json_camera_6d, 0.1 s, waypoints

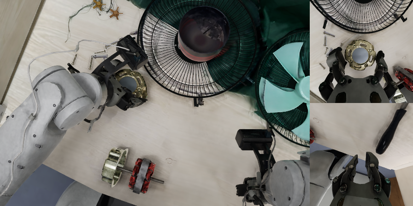R 205 196 828, -18 25 95, 98 1 18, 22. L -62 -42 894, 44 -14 89, 64 75 -20, 93. Camera 926, 0 -16 -99
{"right": {"position": [0.205, 0.196, 0.828], "rotation": [-0.036, -0.967, 0.252, 0.984, 0.010, 0.179], "gripper": 0.022}, "left": {"position": [-0.062, -0.042, 0.894], "rotation": [0.637, -0.652, -0.412, 0.635, 0.746, -0.199], "gripper": 0.093}}

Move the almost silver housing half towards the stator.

{"right": {"position": [0.205, 0.196, 0.828], "rotation": [-0.042, -0.967, 0.252, 0.983, 0.005, 0.184], "gripper": 0.023}, "left": {"position": [-0.023, 0.007, 0.891], "rotation": [0.711, -0.521, -0.471, 0.482, 0.850, -0.214], "gripper": 0.052}}
